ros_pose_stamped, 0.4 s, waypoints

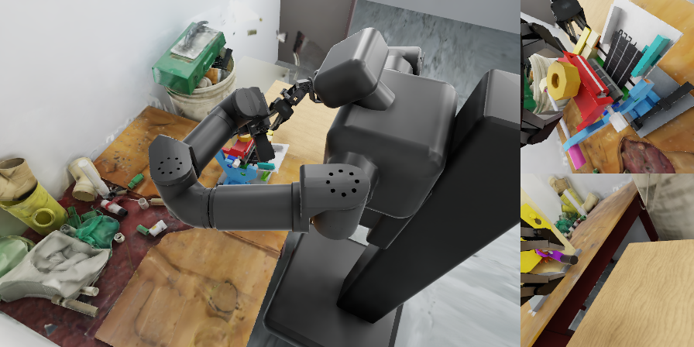R 374 -277 82, 41 70 -59, -78 -6 -62, 33. L 368 -81 250, 43 -31 -85, 64 77 4, 78. Camera -1 540 1028, 25 -52 -82, -90 -44 0
right_pose: {position: {x: 0.3743, y: -0.2768, z: 0.0820}, orientation: {x: -0.728, y: 0.514, z: 0.039, w: 0.452}}
right_gripper: {position: 0.0333}
left_pose: {position: {x: 0.3678, y: -0.0807, z: 0.2498}, orientation: {x: 0.331, y: 0.902, z: -0.076, w: 0.267}}
left_gripper: {position: 0.0780}

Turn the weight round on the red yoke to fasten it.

right_pose: {position: {x: 0.3750, y: -0.2770, z: 0.0820}, orientation: {x: -0.728, y: 0.514, z: 0.039, w: 0.452}}
right_gripper: {position: 0.0334}
left_pose: {position: {x: 0.3607, y: -0.0836, z: 0.2472}, orientation: {x: 0.178, y: 0.944, z: -0.041, w: 0.273}}
left_gripper: {position: 0.0781}
